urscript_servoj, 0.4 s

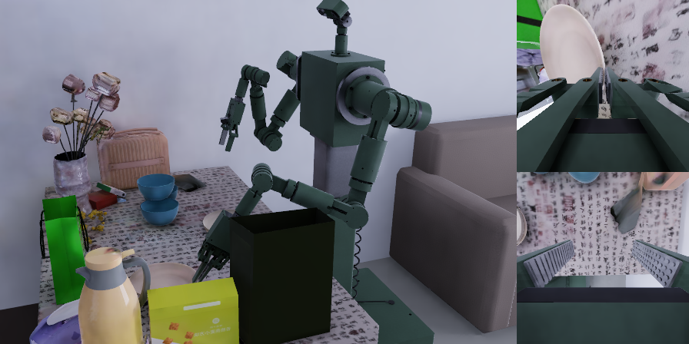R joints 122 -85 72 135 16 -146 -151, 366 -436 200, 31 0 -95, 2 -100 1, 85. L joints -106 -87 108 -99 -3 81 81, 664 386 84, 54 -10 -84, -83 14 -55, 4. Torso joints 196. Base. Camera 920 1724 903, -29 -89 -34, -95 31 0
servoj([2.1336, -1.4826, 1.2574, 2.3546, 0.2831, -2.5495, -2.6427]) # right
rq_move(0) # right
servoj([-1.8551, -1.5186, 1.8791, -1.7242, -0.0545, 1.4061, 1.4128]) # left
rq_move(244) # left
set_torso([0.196])
set_base([0.000, 0.000, 0.0000])

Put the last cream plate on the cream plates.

servoj([-1.8777, -1.5279, 1.9764, -1.7263, -0.1237, 1.4292, 1.4749]) # left
rq_move(255) # left
set_base([0.000, 0.000, 0.0001])
